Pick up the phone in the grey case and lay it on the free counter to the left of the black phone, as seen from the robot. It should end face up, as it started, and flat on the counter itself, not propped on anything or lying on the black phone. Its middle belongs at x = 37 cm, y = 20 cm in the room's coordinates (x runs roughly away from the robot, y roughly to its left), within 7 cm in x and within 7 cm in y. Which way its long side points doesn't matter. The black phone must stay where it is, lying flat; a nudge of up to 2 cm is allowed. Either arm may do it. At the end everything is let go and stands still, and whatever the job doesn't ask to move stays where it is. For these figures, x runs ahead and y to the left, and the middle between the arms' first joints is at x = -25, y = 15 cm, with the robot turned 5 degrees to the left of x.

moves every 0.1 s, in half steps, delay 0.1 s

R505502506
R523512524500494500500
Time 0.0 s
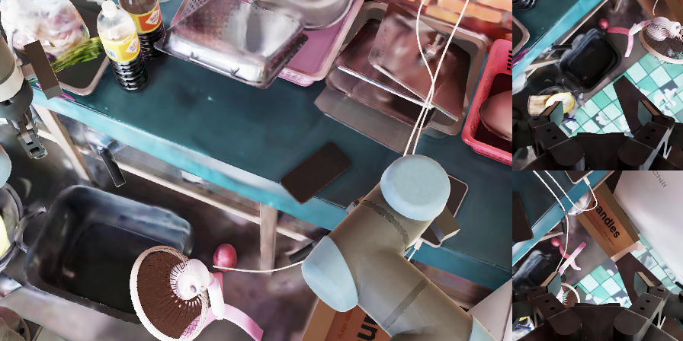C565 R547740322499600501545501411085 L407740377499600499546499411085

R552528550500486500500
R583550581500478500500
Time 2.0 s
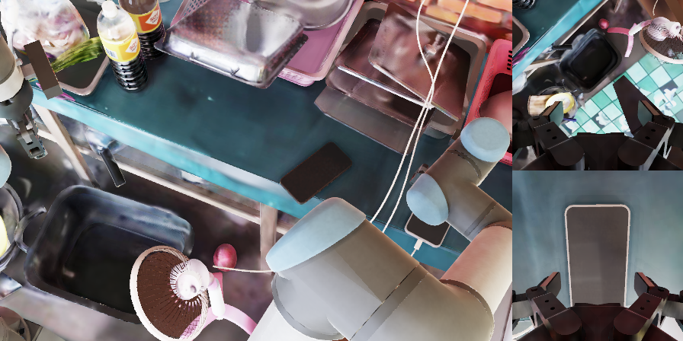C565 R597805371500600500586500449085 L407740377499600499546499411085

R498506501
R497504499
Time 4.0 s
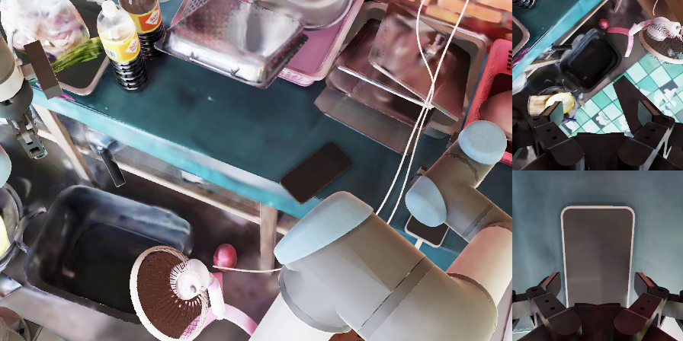C565 R597810372500600499586500450085 L407740377499600499546499411085

R500510500
R499510498
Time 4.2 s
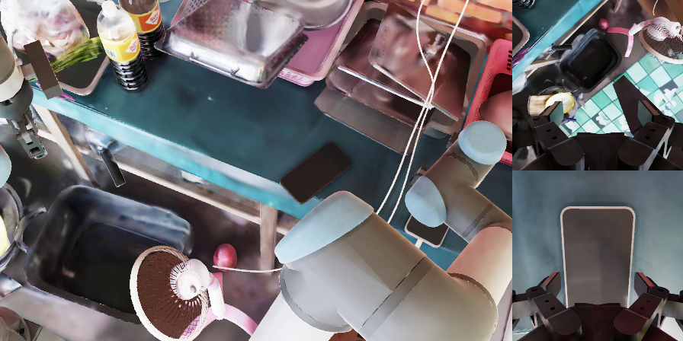C565 R597810372500600500586500450085 L407740377499600499546499411085

R499510498
R499510498
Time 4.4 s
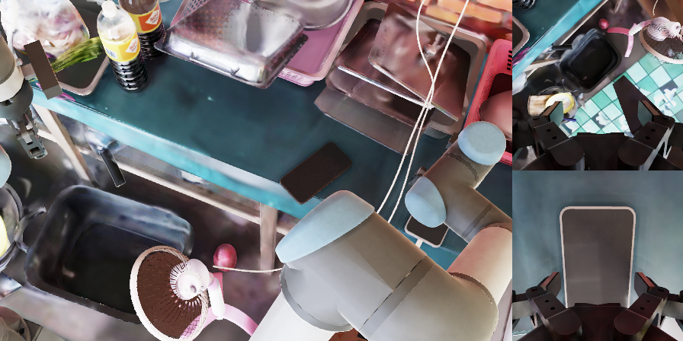C565 R597811372500600500586500450085 L407740377499600499546499411085

R499510498
R499510498
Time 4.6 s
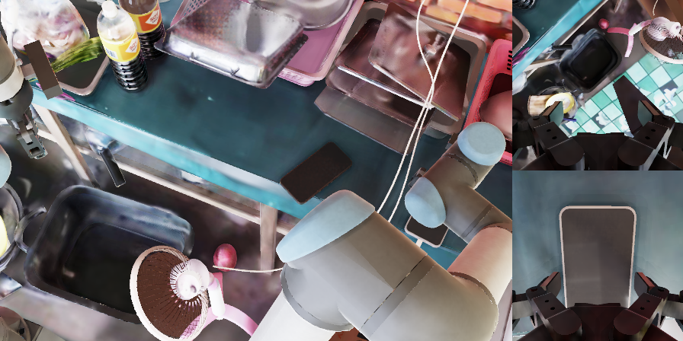C565 R597811372500600500586500450085 L407740377499600499546499411085

R499508498
R499506498
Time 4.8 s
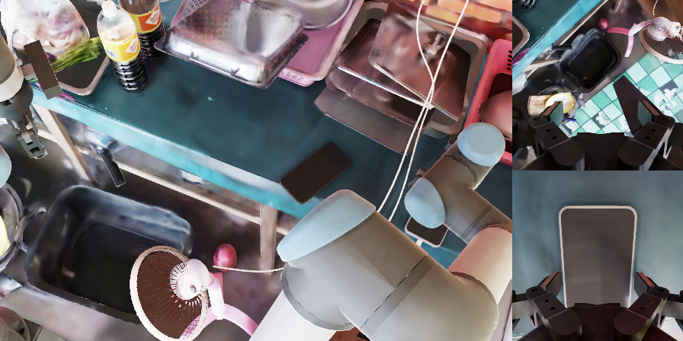C565 R597812372500600500586500450085 L407740377499600499546499411085

R499504498
hold
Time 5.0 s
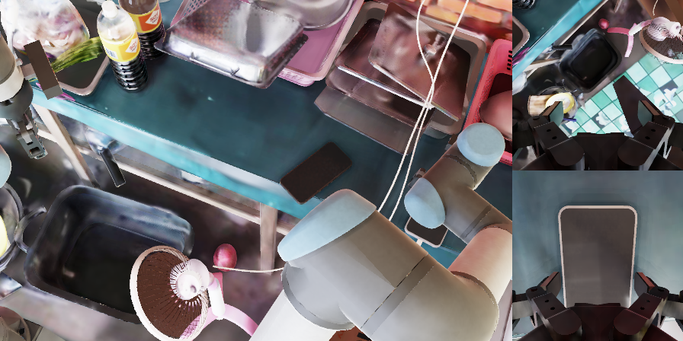C565 R597812372500600499586500450085 L407740377499600499546499411085

hold
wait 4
R500498500500500500460
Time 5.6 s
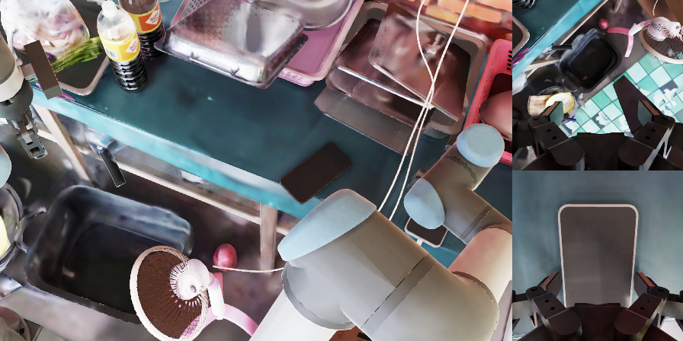C565 R597812372500600499586500450085 L407740377499600499546499411085

R500498500500500500460
R500496500500500500460
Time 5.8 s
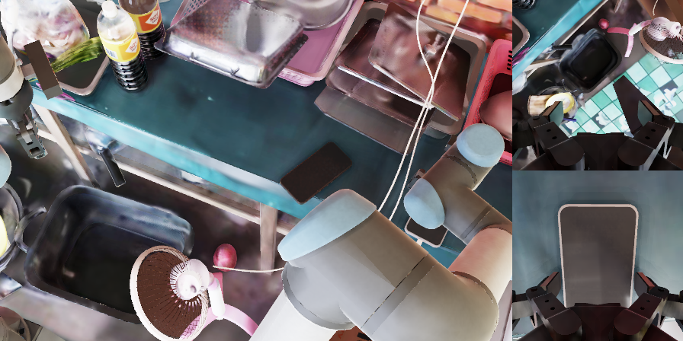C565 R597812372500600499586500450085 L407740377499600499546499411085

R500494500
R500482500500500500460
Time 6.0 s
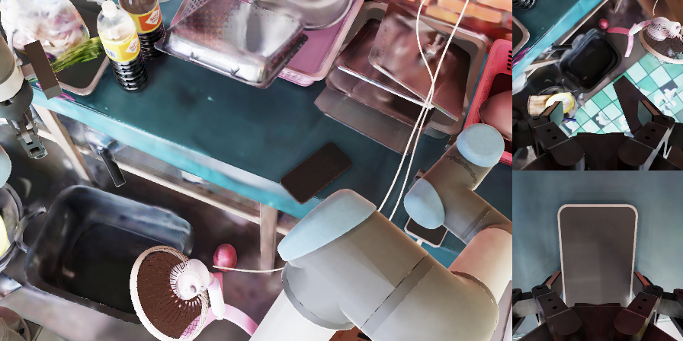C565 R597812372500600499586500450077 L407740377499600499546499411085

R499466498500500500460
R496434493500502500460
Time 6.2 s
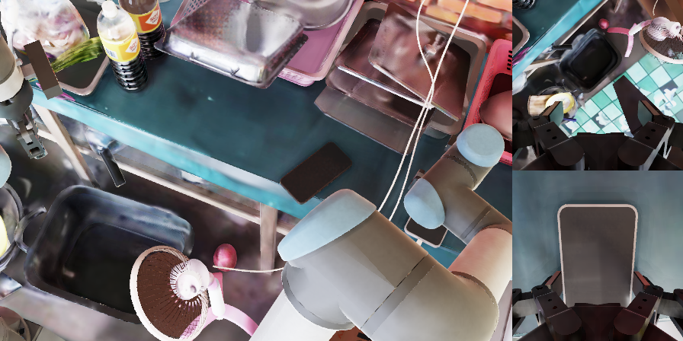C565 R597812372500600499586500450077 L407740377499600499546499411085

R493406490502504499490
R480378474502508499490
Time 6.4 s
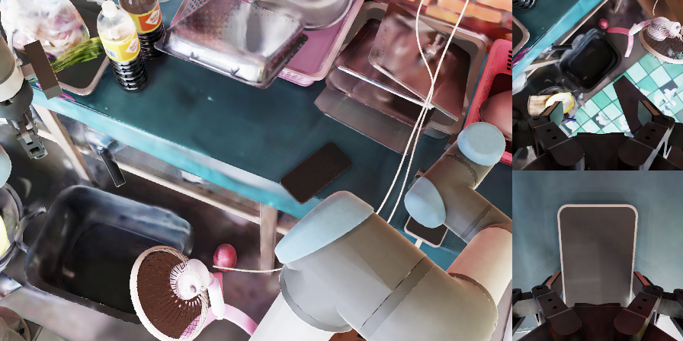C565 R596810371499600499586500449077 L407740377499600499546499411085

R469358460502514499490
R446352455502516499490
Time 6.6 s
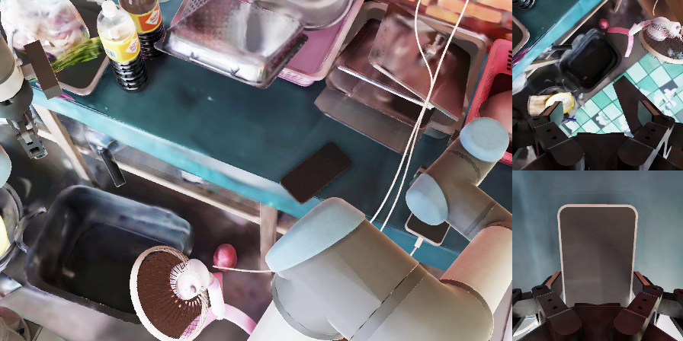C565 R595803370499600499586500448077 L407740377499600499546499411085

R425352453502520499490
R403360466502520499490
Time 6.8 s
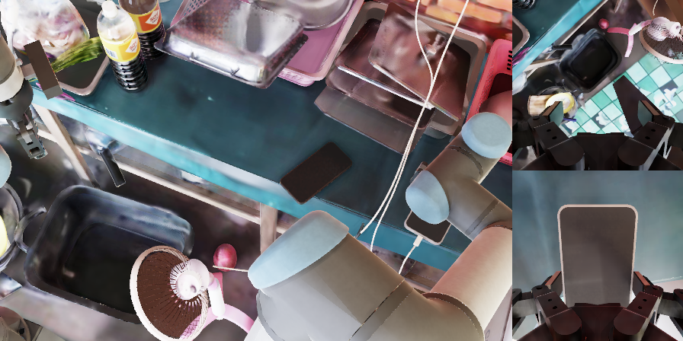C565 R593795367499600499584500445077 L407740377499600499546499411085

R385366479502520499490
R371374497502520499490
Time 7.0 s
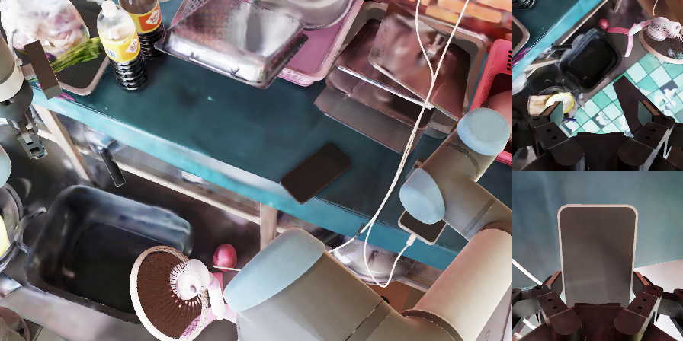C565 R587786365499600499581500442077 L407740377499600499546499411085

R397404504502516499490
R394408511502516499490
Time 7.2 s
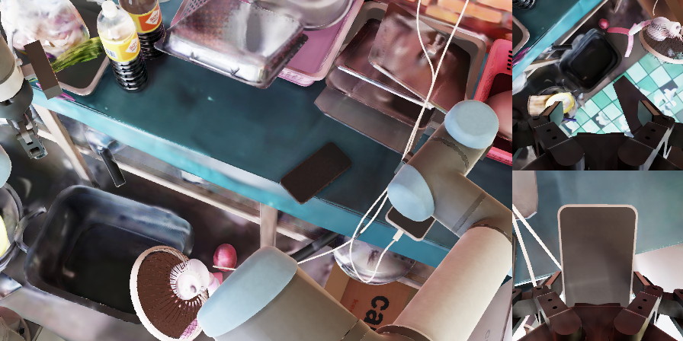C565 R580779364499600499579500438077 L407740377499600499546499411085

R388408518502516499490
R377400526502518499490
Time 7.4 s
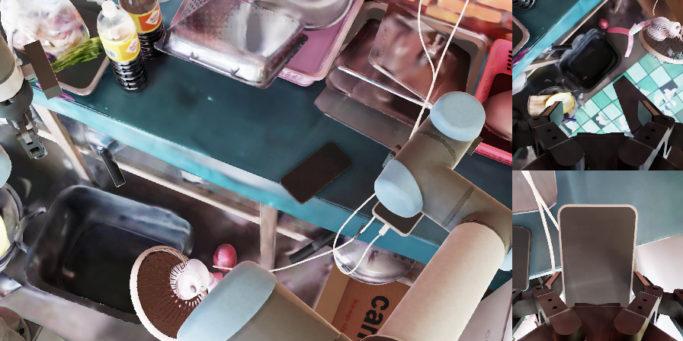C565 R574774365499600499577500436077 L407740377499600499546499411085

R367394533502518499490
R360390537502520499490
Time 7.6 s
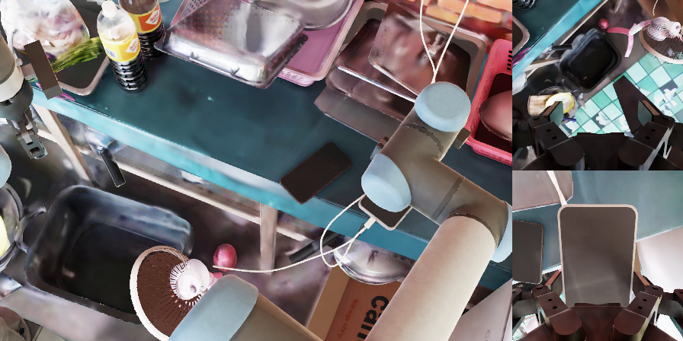C565 R567769366499600499574500433077 L407740377499600499546499411085

R392414529502514499490
R426438521502510499490
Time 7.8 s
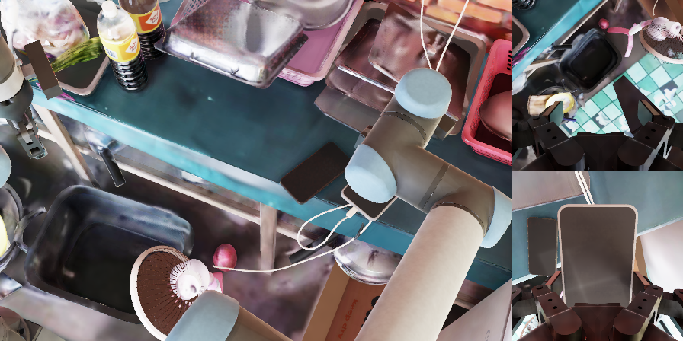C565 R559763368499600499571500430077 L407740377499600499546499411085

R457460513
R478474509
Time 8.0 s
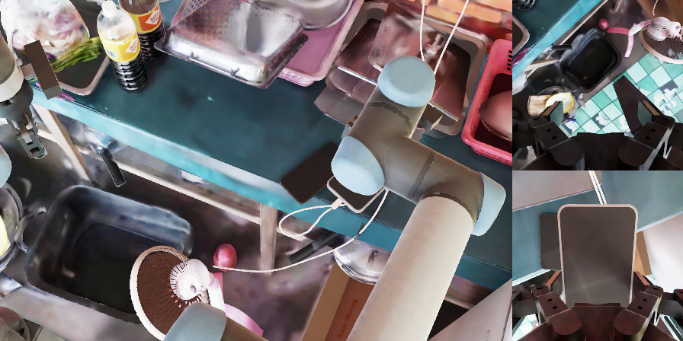C565 R553760369499600499570500428077 L407740377499600499546499411085

R489482505
R495486503
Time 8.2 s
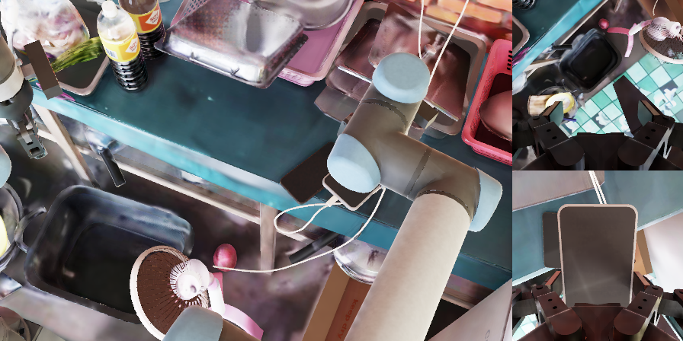C565 R552758370499600499569500428077 L407740377499600499546499411085

R497490504
R499492503
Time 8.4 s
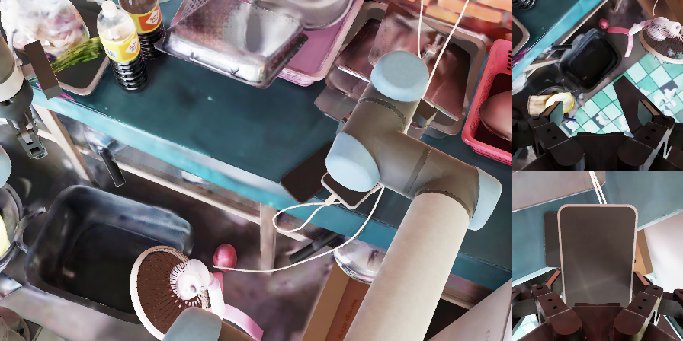C565 R551758370499600499569500428077 L407740377499600499546499411085

hold
hold
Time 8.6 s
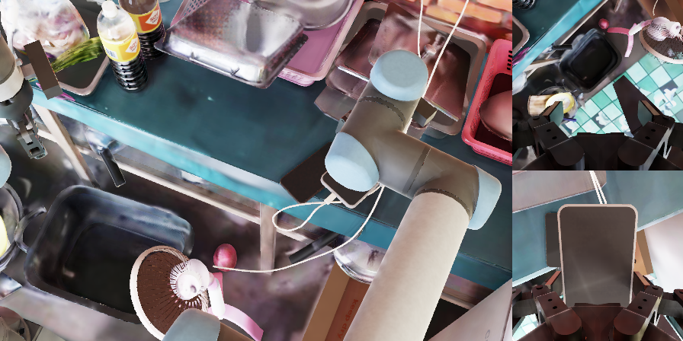C565 R551757370500600500569500428077 L407740377499600499546499411085

hold
hold
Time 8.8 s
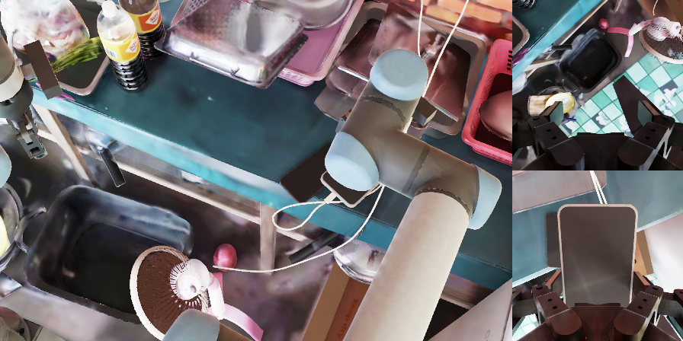C565 R551757370500600500569500428077 L407740377499600499546499411085

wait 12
R487522518
R446574567
R384648625
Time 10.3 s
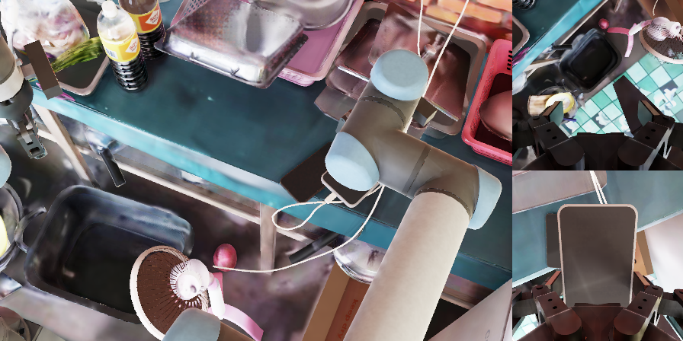C565 R551758371500600500569500428077 L407740377499600499546499411085

R390638615
R328696644
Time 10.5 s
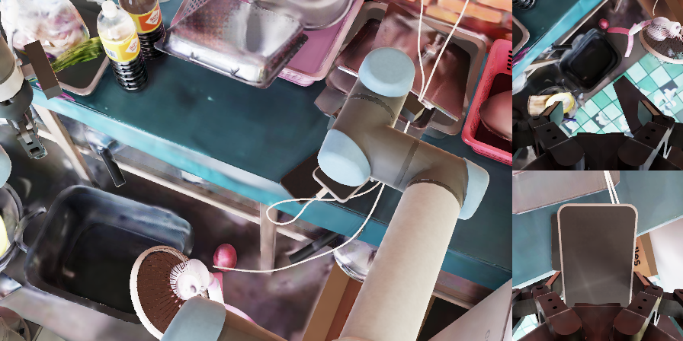C565 R546765377499600500569500428077 L407740377499600499546499411085

R361654607
R311698614
